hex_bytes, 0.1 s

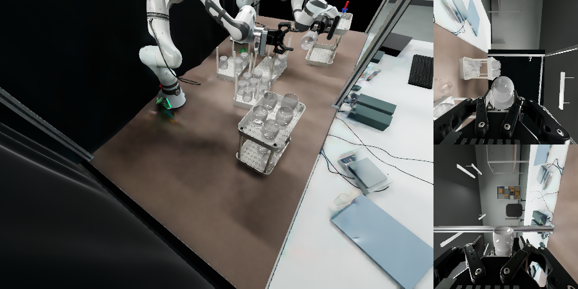R 383 459 965, 89 0 -45, 0 100 0, 88. L 472 462 998, -54 1 -84, -1 -100 0, 60. Camera 861, -6 82 57, 100 7 0

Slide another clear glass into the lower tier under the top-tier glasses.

800800800800800800000804802801800800800C76
